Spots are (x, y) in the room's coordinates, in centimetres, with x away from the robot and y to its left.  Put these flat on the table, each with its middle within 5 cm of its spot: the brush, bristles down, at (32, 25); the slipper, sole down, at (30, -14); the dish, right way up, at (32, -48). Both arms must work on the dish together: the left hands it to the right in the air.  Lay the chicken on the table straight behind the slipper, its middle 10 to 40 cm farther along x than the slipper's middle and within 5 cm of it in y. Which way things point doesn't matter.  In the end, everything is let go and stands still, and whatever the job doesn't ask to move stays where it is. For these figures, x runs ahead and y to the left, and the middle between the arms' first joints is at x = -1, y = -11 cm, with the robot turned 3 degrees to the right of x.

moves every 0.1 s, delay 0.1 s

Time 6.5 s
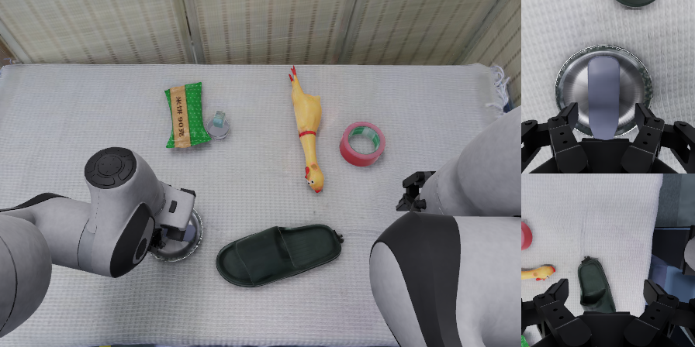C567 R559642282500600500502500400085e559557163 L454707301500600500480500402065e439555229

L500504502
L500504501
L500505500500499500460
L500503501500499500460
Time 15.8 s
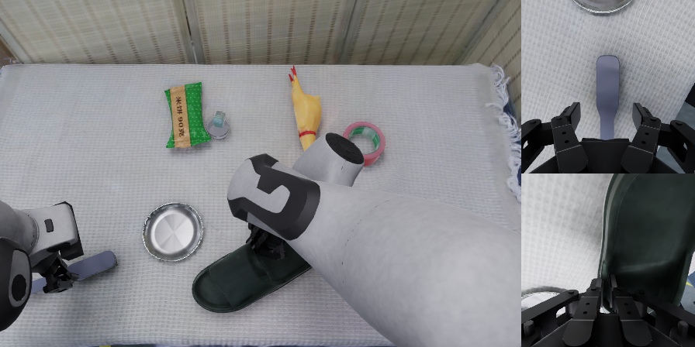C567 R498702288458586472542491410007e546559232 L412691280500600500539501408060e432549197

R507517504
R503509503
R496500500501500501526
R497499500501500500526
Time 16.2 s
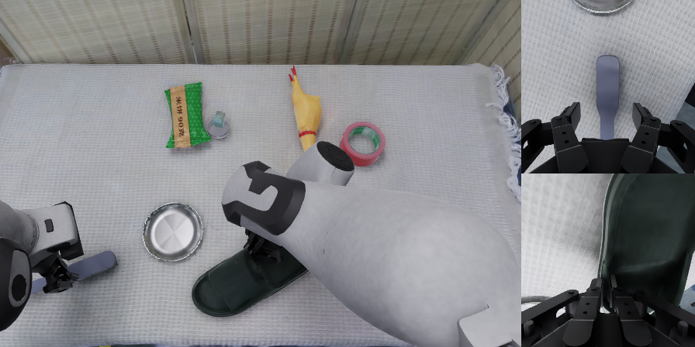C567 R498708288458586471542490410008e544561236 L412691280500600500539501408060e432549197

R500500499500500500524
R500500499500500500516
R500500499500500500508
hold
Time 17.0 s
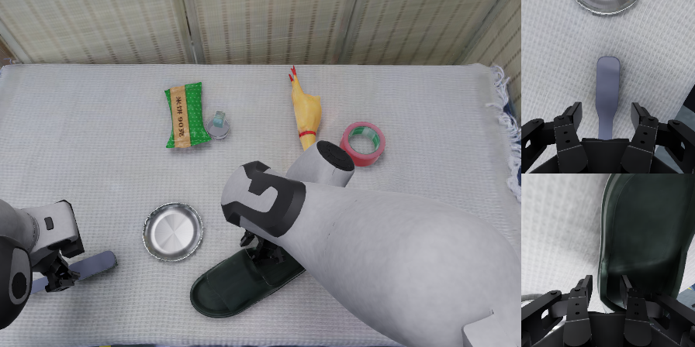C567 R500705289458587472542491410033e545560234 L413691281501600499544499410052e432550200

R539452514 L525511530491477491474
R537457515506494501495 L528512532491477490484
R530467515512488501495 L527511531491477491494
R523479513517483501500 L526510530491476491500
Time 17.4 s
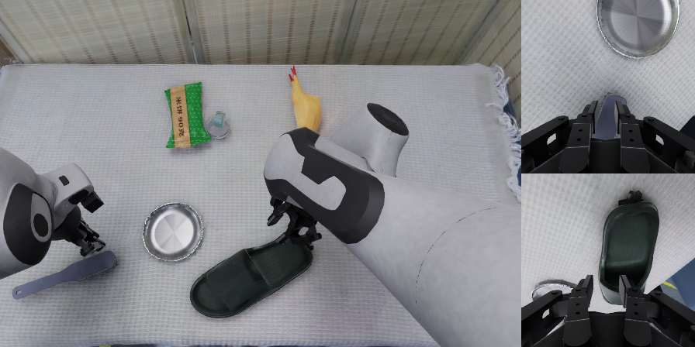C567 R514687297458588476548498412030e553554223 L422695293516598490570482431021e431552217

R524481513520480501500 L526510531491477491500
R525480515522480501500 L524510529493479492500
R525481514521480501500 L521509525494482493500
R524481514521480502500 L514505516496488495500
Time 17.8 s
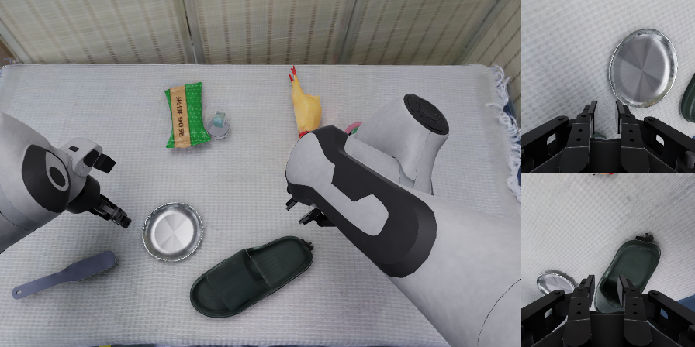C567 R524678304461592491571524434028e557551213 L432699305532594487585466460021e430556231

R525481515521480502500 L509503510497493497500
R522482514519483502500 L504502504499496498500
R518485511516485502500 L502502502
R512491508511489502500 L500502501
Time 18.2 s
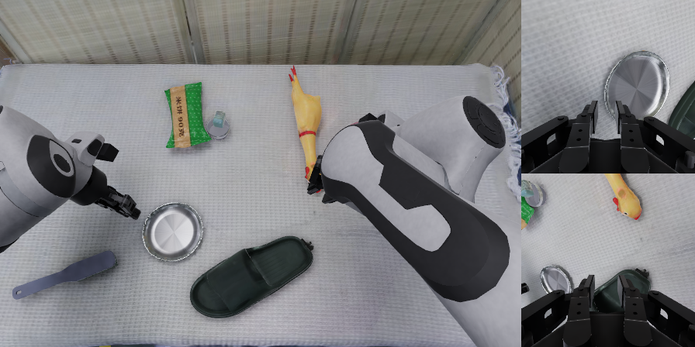C567 R533670310458591507584541466028e560550206 L435700308537592487587461470021e430558235

R508495505507494501500
R502498502503497500500
hold
hold
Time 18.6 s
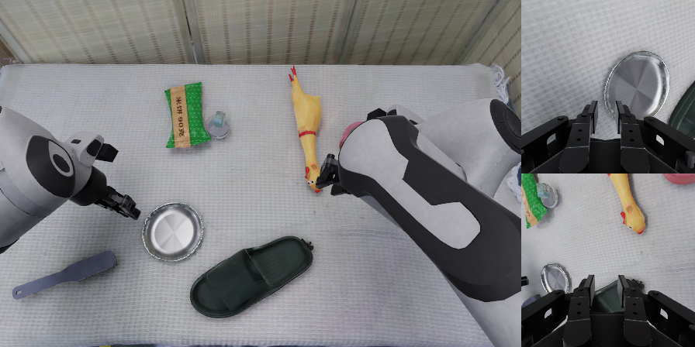C567 R536668312456589512586545477028e561550205 L435700308537592487587461470021e430558235

hold
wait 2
L504512499
L508523498
L510529496
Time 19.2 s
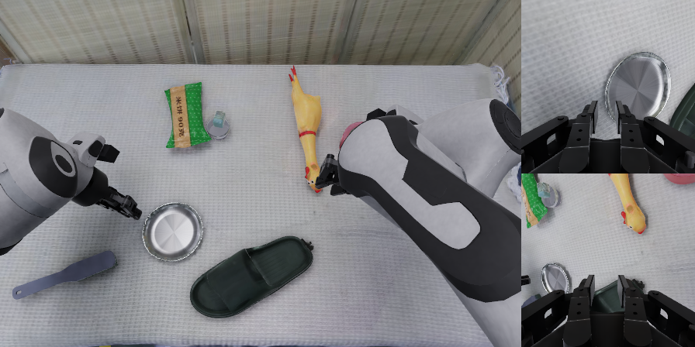C567 R536668312456589512586545477028e561550205 L436703308537592487587461470021e430559237

L509525497
L505512499
L502505499
hold
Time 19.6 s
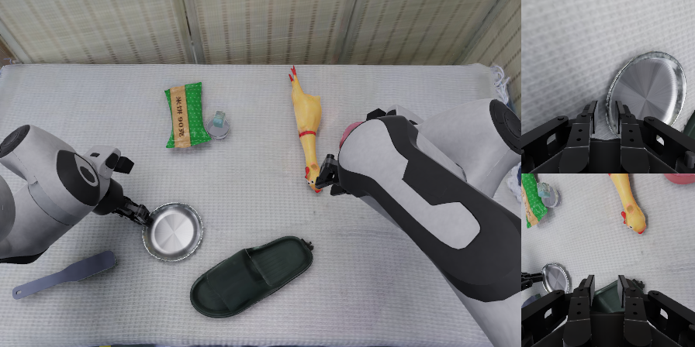C567 R536668312456589512586545477028e561550205 L439712307537592487587461470021e431563243

hold
L500500500500500501479
L500500500500500501479
L500500499500500500482
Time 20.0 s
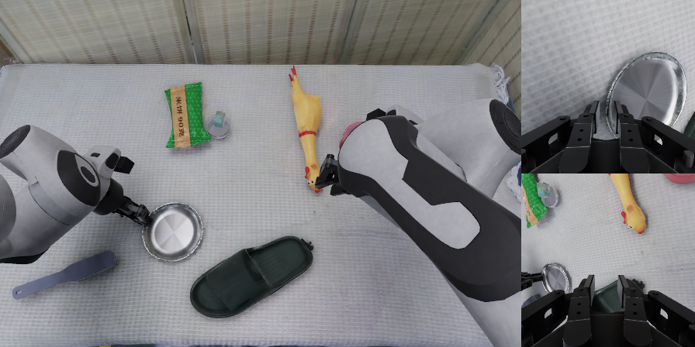C567 R536668312456589512586545477028e561550205 L439712307537592488587461470013e431563243

L500500499500500500492
L500500499500500500494
L500500500500500500494
L500500500500500500494
hold
L500493500
L500487500
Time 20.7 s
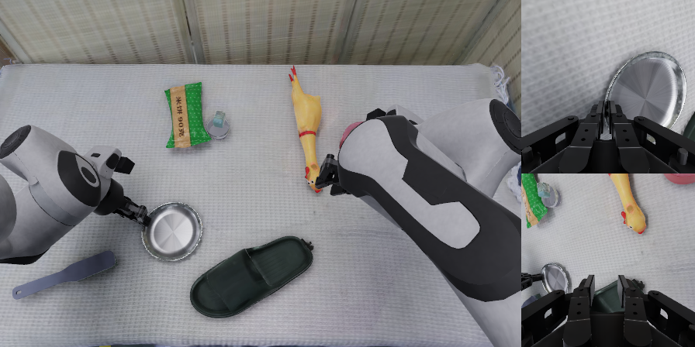C567 R536668312456589512586545477028e561550205 L439712307537592488587461470006e431562242

L500476500
L500471499
L500476499
L500483499
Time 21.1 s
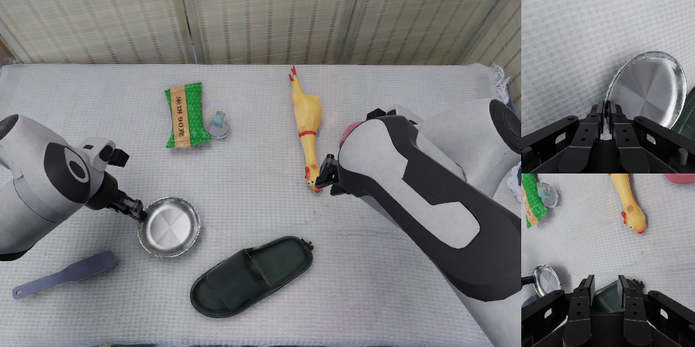C567 R536668312456589512586545477028e561550205 L439702307537592488587461470006e431559236

L499494499
hold
hold
hold
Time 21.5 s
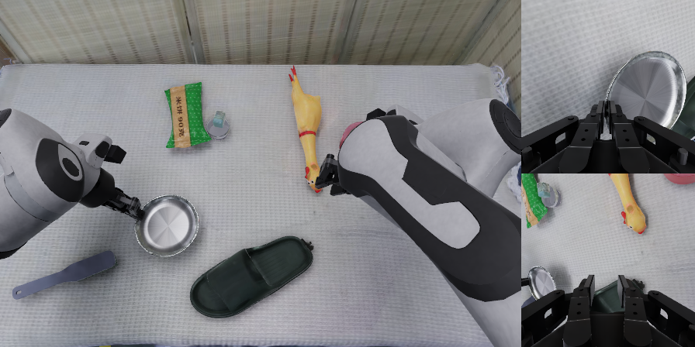C567 R536668312456589512586545477028e561550205 L439699307537592488587461470006e432557233

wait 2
R497501500 L508492503
R494502500 L516483505
R488504501 L532472510
R486505501 L540468511
R484505501 L547474514
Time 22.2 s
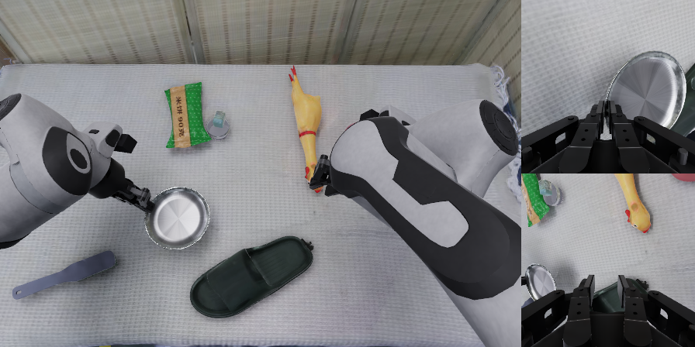C567 R532669312456589511586545477028e561550206 L448691310537592488587461470006e434556230

R485505500 L548480515
R486505500 L549490516
R486505500 L551494517
R487505501 L547498516
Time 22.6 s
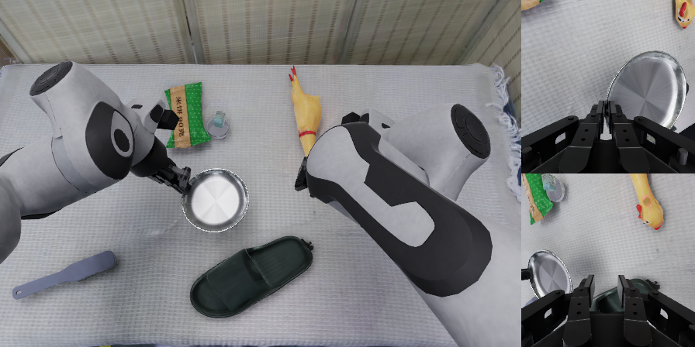C567 R526671312456589511586545477028e559550207 L469683317537592487587461470006e438555229

R488504501 L541498515
R492502501 L526498510
R495501501 L515499507
L505500504
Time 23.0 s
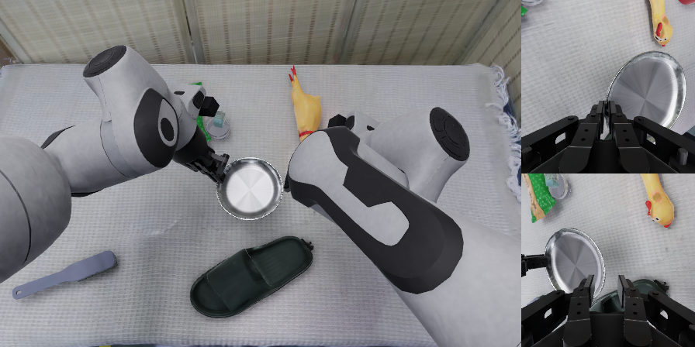C567 R521672312456589511586545477028e558550209 L484682322537592487587461470006e442558233

L502501502
hold
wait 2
R496510501499500501500
R491519502498500502500
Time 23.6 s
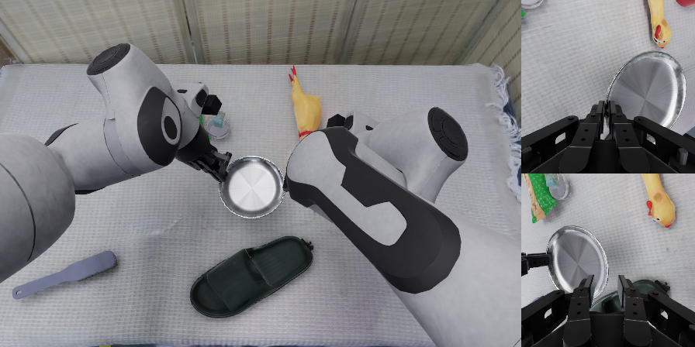C567 R521672312456589511586546477028e557550210 L485682323537592487587461470006e442558234

R489525504
R489523506
R493512503
R497505501
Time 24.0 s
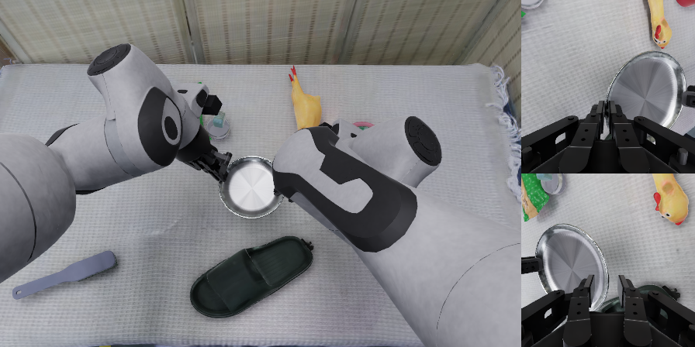C567 R517682313455589510585546476028e554552218 L485682323537592487587461470006e442558234

hold
hold
R500500500500500500472
R500500500500500500472
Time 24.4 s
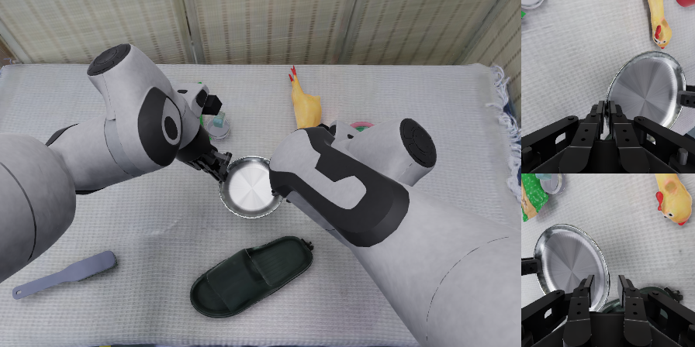C567 R516682313455589510585546476026e554552219 L485682323537592488587461470006e442558234

R500500500500500500476
R500500500500500500485
R500499500500500500494
R499500500500500500494
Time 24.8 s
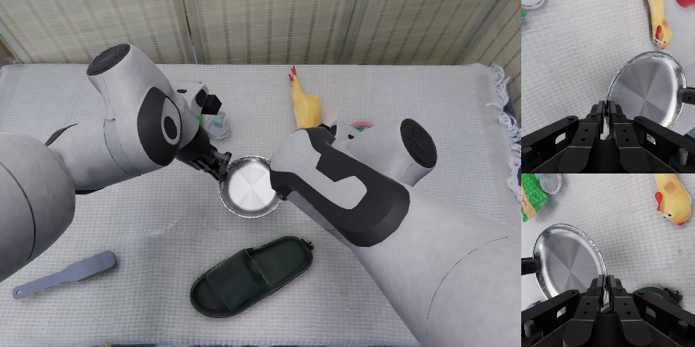C567 R516682313455589510585546476006e554552219 L484682323537592488587461470006e442558234

R499500500500500500494
hold
L500500500500500500524
L500499500500500500524
L500499500500500500523
L499499500500500500514
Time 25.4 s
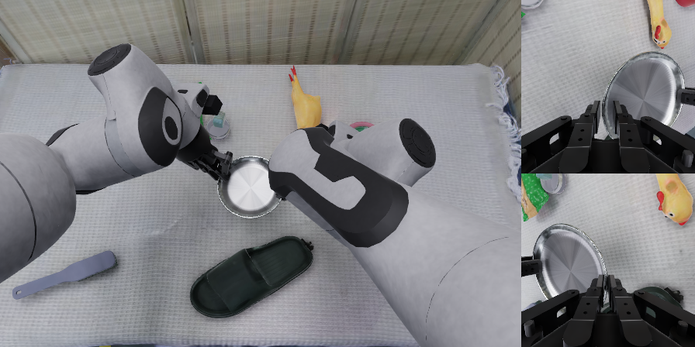C567 R516682313455589510585546476006e554552219 L485682323537592488587461470021e442558234

R502500500 L498500500500500500505
hold
hold
hold
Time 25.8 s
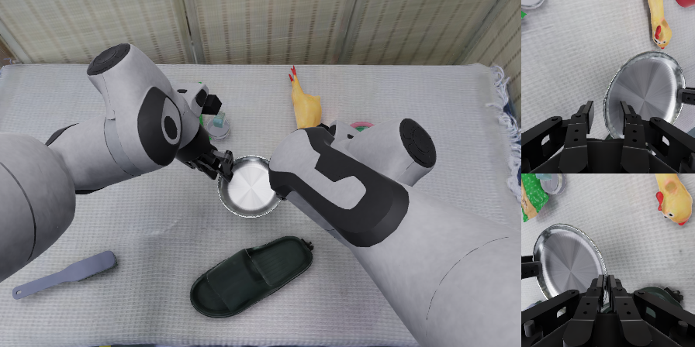C567 R516682313455589510585546476006e554552219 L485682323537592488587461470030e442558233

hold
L494487501
L488473502
R506500497 L467462493501500505500
R512500495 L451462483503500509500
R528501488 L442473471504500513500
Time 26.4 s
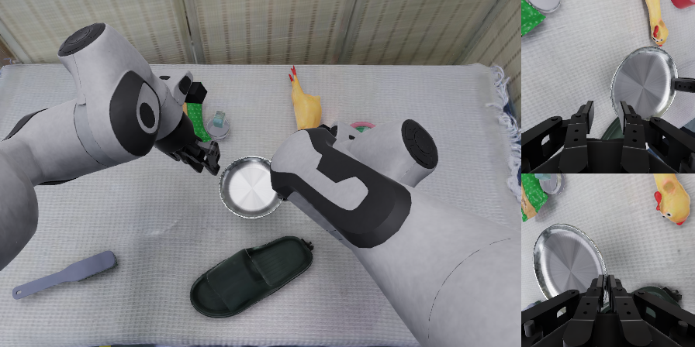C567 R518682313455589510585546476006e554552218 L476671322533594489589465469030e439554225

R539501483 L442481467505500513500
R551501476 L442486466505500514500
R554500475 L441485467506500514500
R554501474 L447485471505500513500
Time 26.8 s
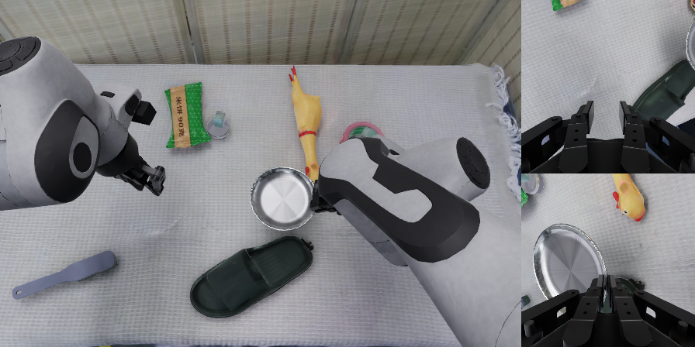C567 R536683306455589510585546476006e559551212 L451662308515599495593485468030e435550203

R554502475 L454487474504500511500
R554505475 L470492483502500507500
R555507475 L481495490502499505500
R554511476 L493498497
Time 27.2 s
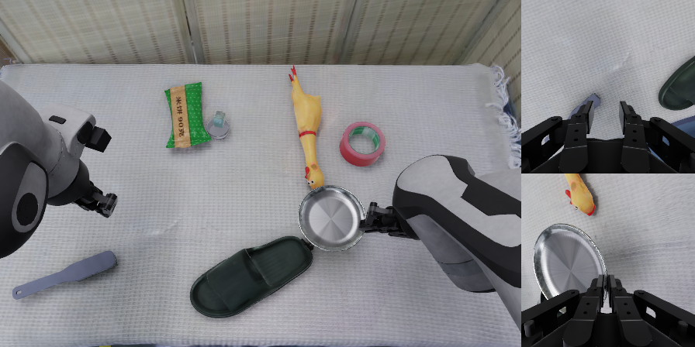C567 R560685296455589510585546476006e565550206 L435657297501600499595499467030e435550187

R553514476 L498500500
R553518477
R553520478499500499494
R551523480
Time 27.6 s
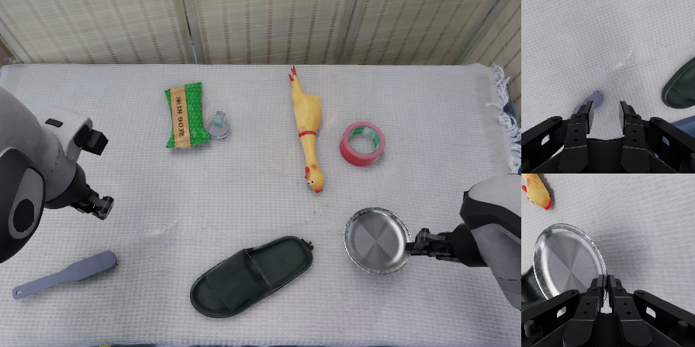C567 R583691286455589511585546475006e569551210 L434657297500600500595500468030e435550185

R549526480
R532535488
R516540496
R500531503
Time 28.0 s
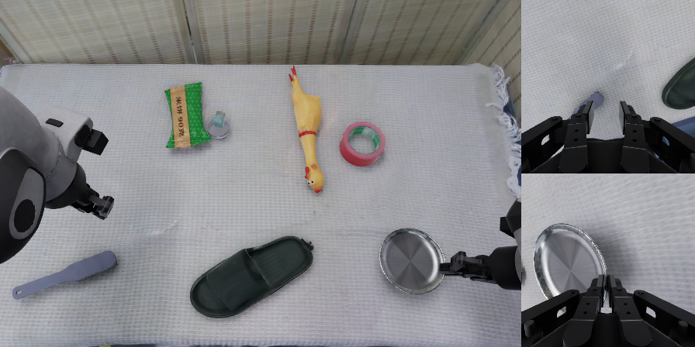C567 R600703279456589510586545475006e573555223 L434657297500600500595500468030e435550185

R500518503
R502505503
R502504501
R500504501500500500514
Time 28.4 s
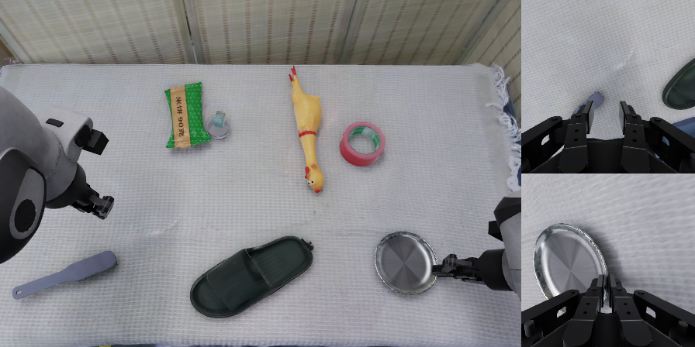C567 R601710279456589510586545475006e574558232 L434657297500600500595501468030e435550185

R499502502500500500510
R500500502500500500510
R500500501500500500507
hold
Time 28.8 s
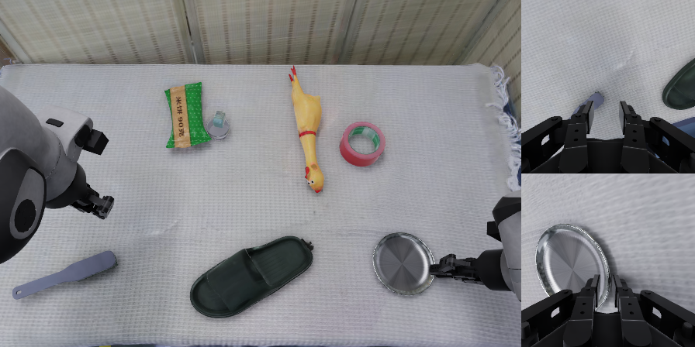C567 R600711280456589510586545475016e574559232 L434657297500600500595501468030e435550185

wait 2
R503487500
R507474499
R495462516500498498500
R480462531500496495500
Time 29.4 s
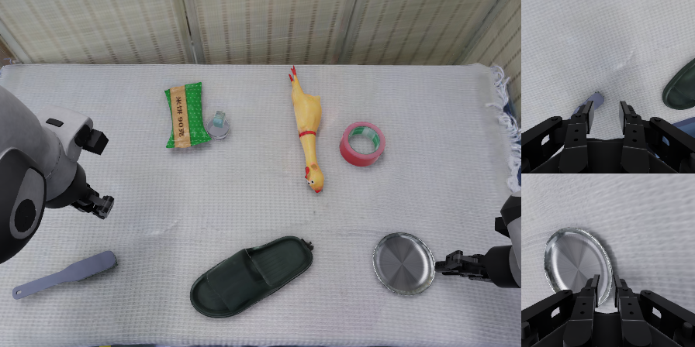C567 R602704281456589510586545476016e573556228 L434657297500600500595501468030e435550185

R465473547498494493500
R464482549498495492500
R468486549498495492500
R469486550499495492500
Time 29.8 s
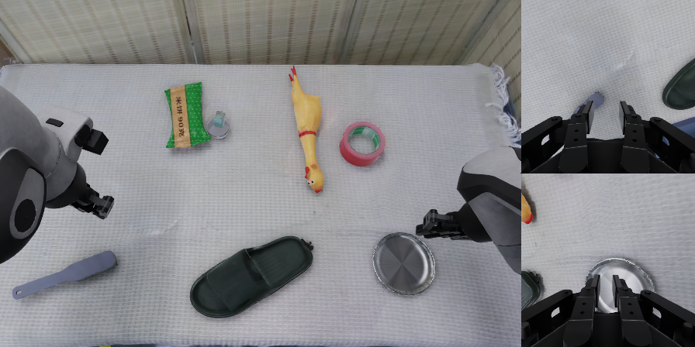C567 R587692300464593507592536483016e567553221 L434657297500600500595501468030e435550185

R466488552499495493540
R468492552499495493540
R469496553498495492540
R468497554498495492540
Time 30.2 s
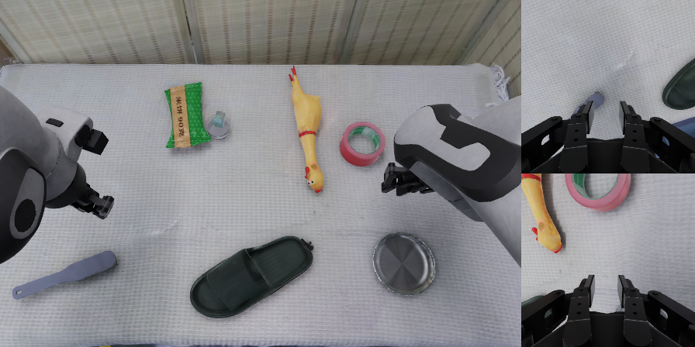C567 R572688321474596504596526490032e562556229 L434657297500600500595501468030e435550185

R467499554499495493540
R468499554499495493540
R469500554499495493532
R468500555498495492524
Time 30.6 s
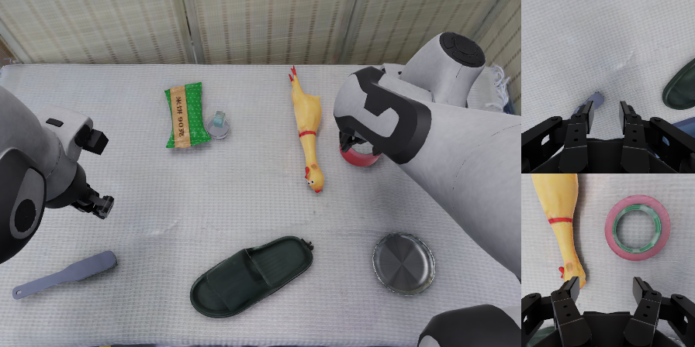C567 R556687343484599502599516498066e554563242 L434657297500600500595501468030e435550185

R468500556498495492515
R469500556499495492507
R472500551499496493500
R476500543499496494500
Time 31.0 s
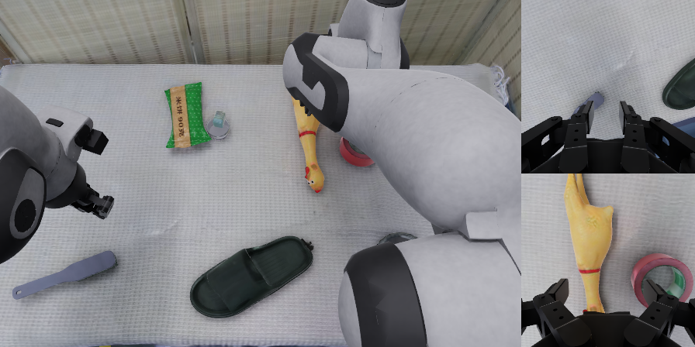C567 R541687366495600500600505506085e547575256 L434657297500600500595501468030e435550185

R485499530499497496500
R491498519
R499499507
R500499502
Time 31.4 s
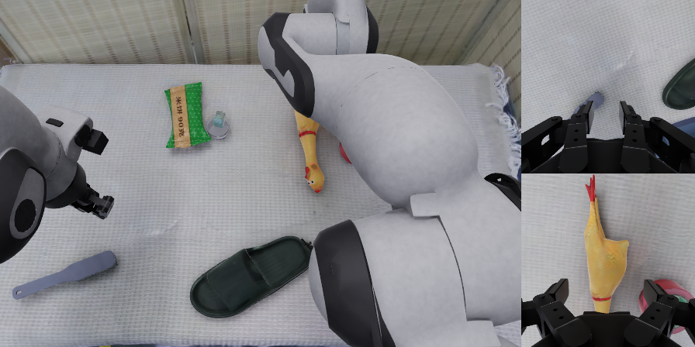C567 R534687376499600500600501509085e543585263 L434657297500600500595501468030e435550185

hold
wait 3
R500512499500500499500
R500524499
R500543500
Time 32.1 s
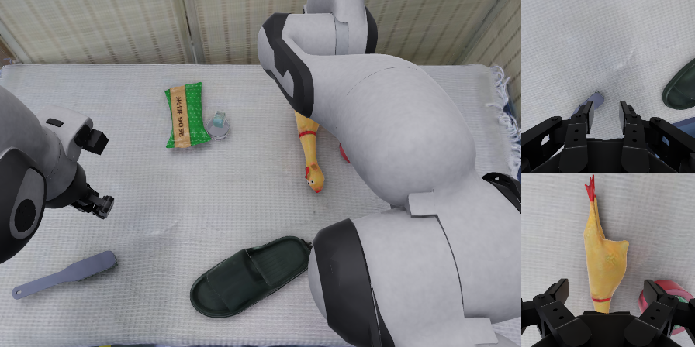C567 R534690376500600499600500509085e543587264 L434657297500600500595501468030e435550185

R500552501
R500538501
R499519502
R498502502
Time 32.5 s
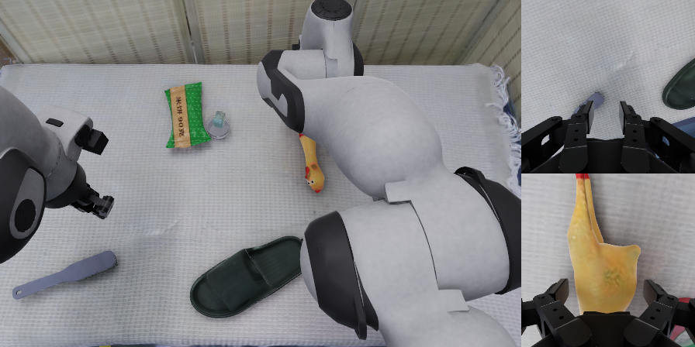C567 R534708376500600499600500509085e542594268 L434657297500600500595501468030e435550185

R499502501
R500504500500499500460
R500503501500499500460
R500500501500500500460
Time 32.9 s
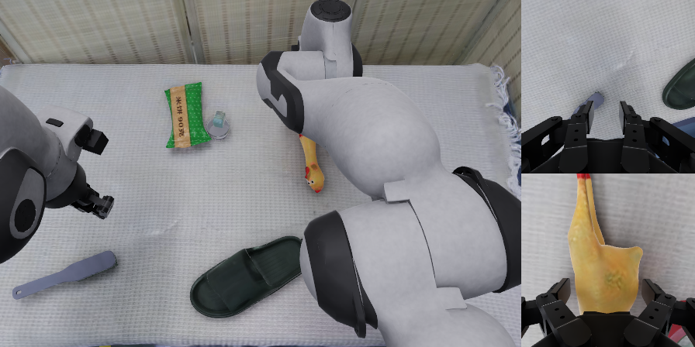C567 R534709376500600499600500510077e542595268 L434657297500600500595501468030e435550185

R500499501500500500460
R500500501500500500460
R500500500500500500460
R500500500500500500460
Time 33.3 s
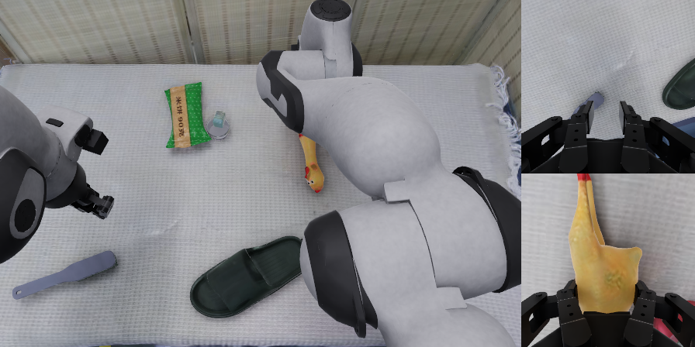C567 R534708376500600499600500510053e542595268 L434657297500600500595501468030e435550185

R500500500500500500460
R500484500500500500460
R500468500
R500456499
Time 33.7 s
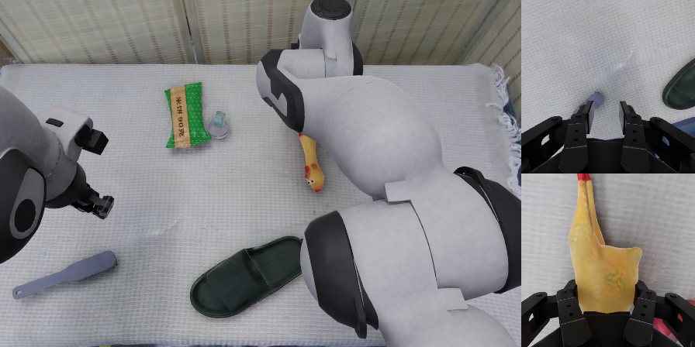C567 R534705376500600500600500510053e543594268 L434657297499600500595501468030e435550185

R501457498
R501480498
R501496499
R501504500
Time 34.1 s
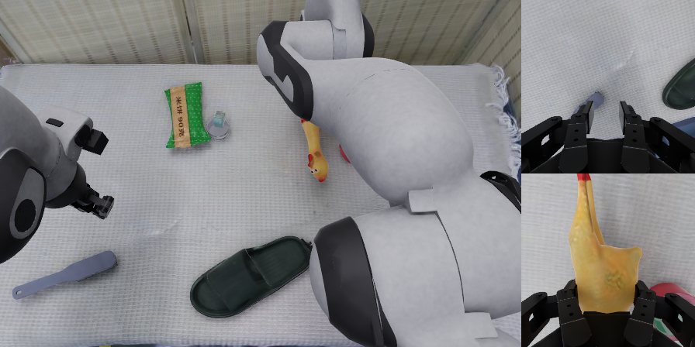C567 R534692376500600499600500510053e544587264 L434657297499600500595501468030e435550185

hold
R500498500
R501498500
hold
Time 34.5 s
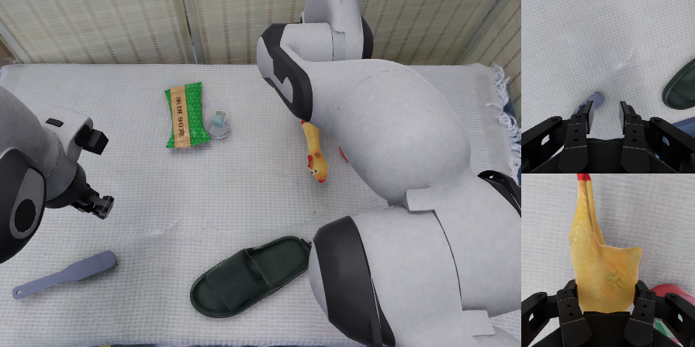C567 R534692376500600500600500510053e543588265 L434657297499600500595501468030e435550185

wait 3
R487500498
R475500496
R455500492
R445500491
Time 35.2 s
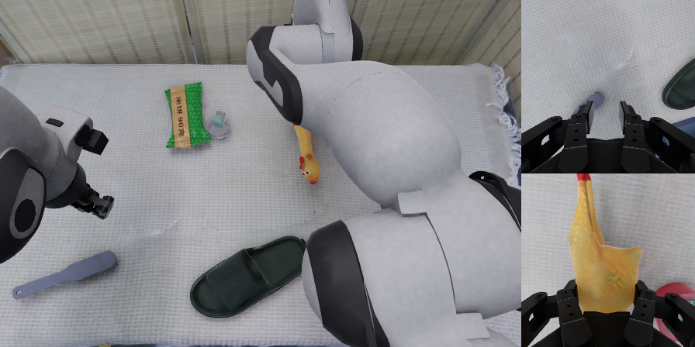C567 R527692375500600499600500510053e541587264 L434657297499600500595501468030e435550185

R443506491
R446511493
R468527498
R486539501
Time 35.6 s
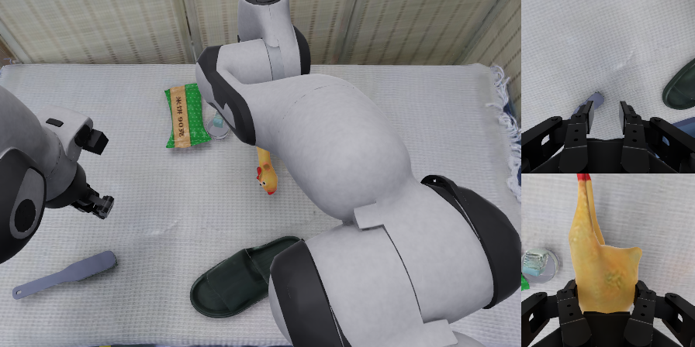C567 R504696369500600499600500510053e534589262 L434657297499600500595501468030e435550185

R501533503
R500519503
R497503502
R498503501
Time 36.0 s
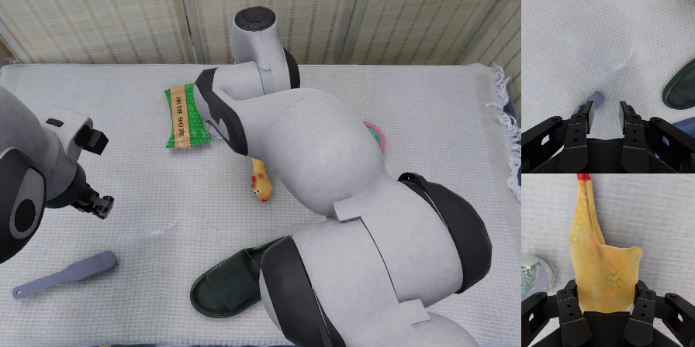C567 R502707370501600500600499509053e532595265 L434657297499600500595501468030e435550185

R500504500500500500532
R500502501500500500532
R500500501500500500532
R500500501500500501524
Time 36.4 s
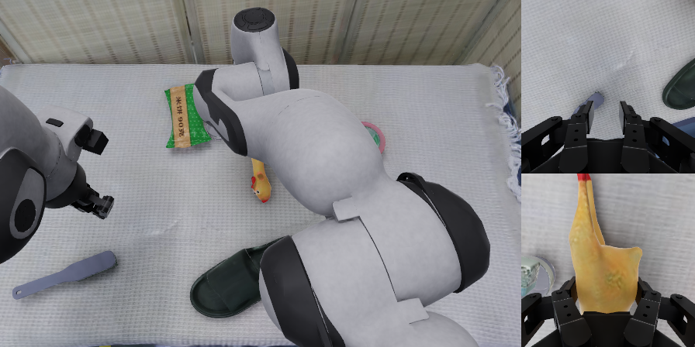C567 R502708369501600500600499510065e532595265 L434657297499600500595501468030e435550185

R500501501500500501516
R500501501500500501507
hold
hold
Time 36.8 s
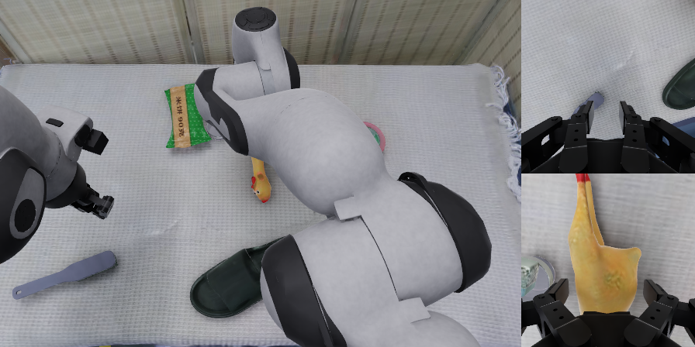C567 R502708370500600499600500509085e532595265 L434657297499600500595501468030e435550185

hold
hold
R499489500
R499478500
R500459499
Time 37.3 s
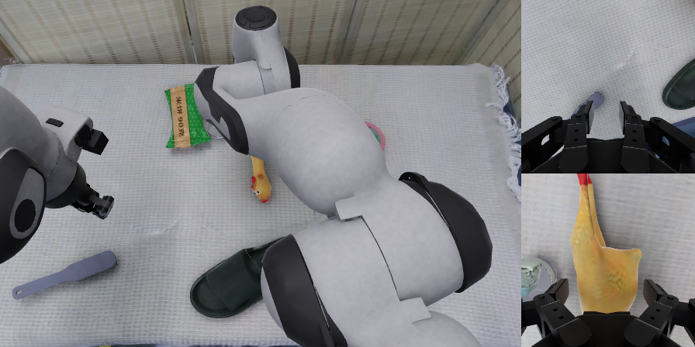C567 R502706370500600500600500510085e532594265 L434657297499600500595501468030e435550185

R502449498
R502452498
R502460498
R501477499
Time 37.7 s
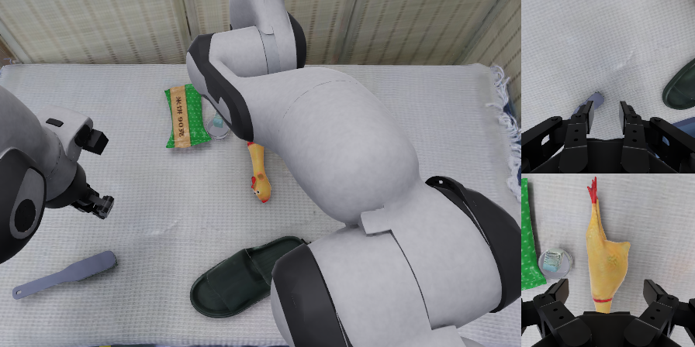C567 R502686370499600500600501510085e534586261 L434657297499600500595501468030e435550185

R501485499
R501494499
R501498499
hold
